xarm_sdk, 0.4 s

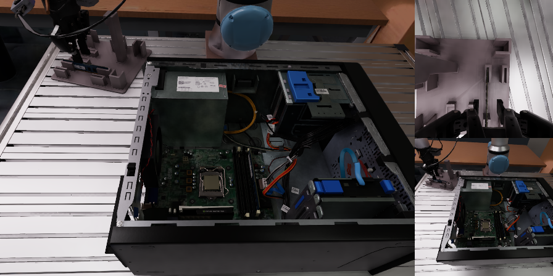R 127 -421 66, 1 0 -100, 97 -25 1, 35. Camera 743 -124 485, -62 6 -78, 3 100 5
arm.set_servo_cartesian([127.5, -421.3, 66.2, 179.7, -0.2, 75.3])
arm.set_gripper_position(338)

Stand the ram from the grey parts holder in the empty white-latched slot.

arm.set_servo_cartesian([127.5, -421.3, 52.4, 179.7, -0.2, 75.3])
arm.set_gripper_position(274)
